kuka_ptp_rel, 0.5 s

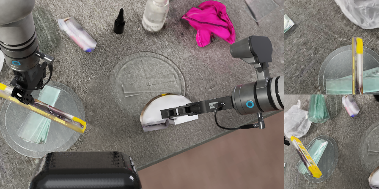R joints 16 81 -66 -103 -81 -106 190, 277 -191 164, 14 66 -74, 35 -73 -59, 62. L joints -80 -83 110 81 95 113 -310, 322 98 165, 0 -1 -100, 89 -46 0, 30. Camera 4 4 864, 40 -16 -90, -7 -99 15

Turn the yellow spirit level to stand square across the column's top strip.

R: GRIP(62.0)
L: PTP_REL {A1 -1.31, A2 1.00, A3 -0.09, A4 -0.98, A5 -1.27, A6 0.50, A7 0.09}
L: GRIP(31.1)
